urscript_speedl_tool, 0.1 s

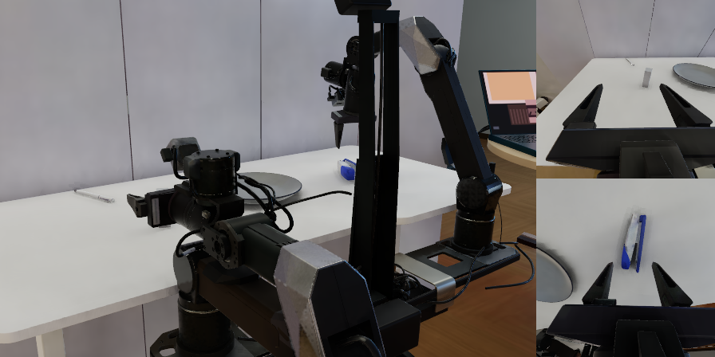R 218 291 1356, -5 98 17, 96 0 29, 67. L -171 258 810, -59 2 81, 81 2 59, 98. Camera 386, 0 28 96, 100 0 0

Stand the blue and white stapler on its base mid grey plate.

speedl(in_tool([-0.004, 0.003, 0.008, 0.00, 0.00, 0.00]), a=5) # right
rq_move(82) # right
speedl(in_tool([0.000, 0.000, 0.000, 0.00, 0.00, 0.00]), a=5) # left
rq_move(0) # left
